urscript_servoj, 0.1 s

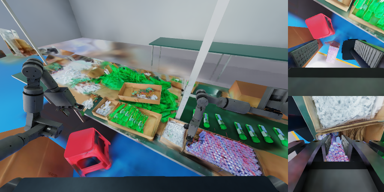R joints -51 59 43 -110 61 100 20, 360 -308 122, -8 -9 -99, 78 -63 0, 27. L joints 37 80 -91 -110 -54 149 -54, 431 417 295, 2 -2 -100, -3 -100 2, 81. Torso joints 154. Base. Camera 56 0 774, 75 0 -66, -1 -100 -1
servoj([-0.8820, 1.0271, 0.7494, -1.9278, 1.0712, 1.7415, 0.3404]) # right
rq_move(169) # right
servoj([0.6522, 1.4034, -1.5853, -1.9251, -0.9371, 2.5936, -0.9476]) # left
rq_move(0) # left
set_torso([0.154])
set_base([0.000, 0.000, 0.0000])

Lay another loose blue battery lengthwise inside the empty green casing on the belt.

servoj([-0.8764, 1.0397, 0.6940, -1.9244, 1.0280, 1.7117, 0.1893]) # right
rq_move(175) # right
